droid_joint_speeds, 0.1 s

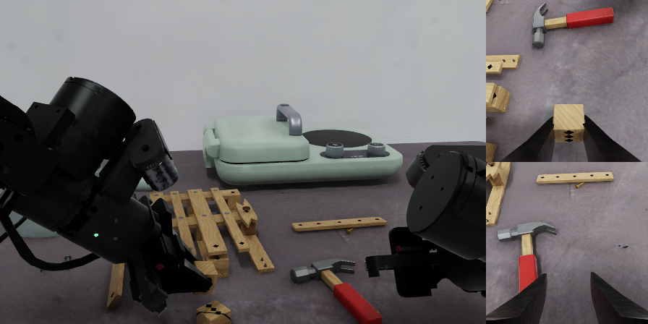R joints 75 51 18 -32 52 62, 173 -175 67, 83 6 -56, 4 -100 -4, 36. L joints -45 69 27 -3 18 31, 185 50 67, 27 -69 -68, -96 -20 -17, 21. Camera -227 59 315, 94 -13 -30, -13 -99 0

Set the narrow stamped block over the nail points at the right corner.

[0.05, -0.93, -0.08, -0.93, 0.00, 0.09, 0.59, -0.10, 0.22, 0.42, -0.52, -0.18, 0.38, 0.88]
